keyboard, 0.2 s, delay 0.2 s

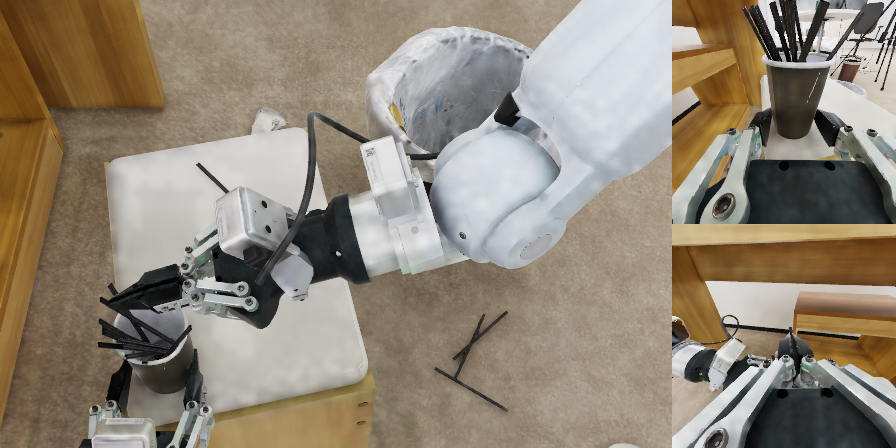R -162 554 264, -96 22 -17, -18 -1 98, 2. L -154 682 268, 0 23 97, 100 0 0, 56. Camera 1138, 0 86 52, 100 0 0

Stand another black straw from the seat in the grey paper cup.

R> f4 w1 x2 L> x5
